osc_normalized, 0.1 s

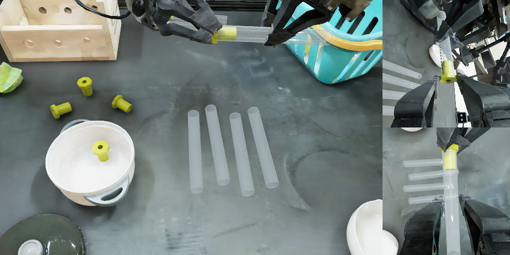R 77 -101 185, -1 48 -88, 100 2 0, 18. L 78 -28 184, -42 -87 -26, -51 -1 86, 22. Camera -266 1 426, 62 -2 -78, 0 -100 2

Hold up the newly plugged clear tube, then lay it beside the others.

[-0.003, 0.008, 0.001, 0.000, 0.000, 0.000, 1.00, -0.001, -0.003, 0.000, -0.001, -0.003, 0.004, -0.43]
